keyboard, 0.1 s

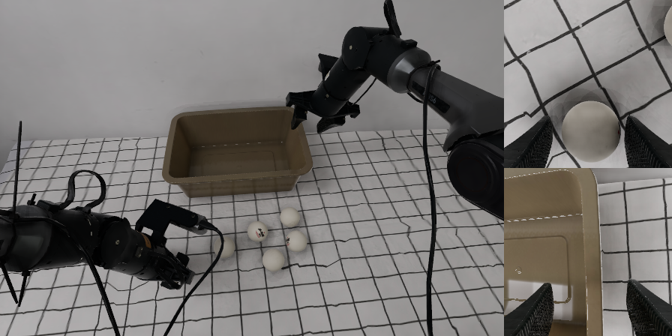R 106 421 523, -28 90 32, 96 28 7, 51. L -163 522 255, 13 95 29, 92 0 -40, 51. Camera 546, -2 73 69, 100 3 0

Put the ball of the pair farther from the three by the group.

L> x5
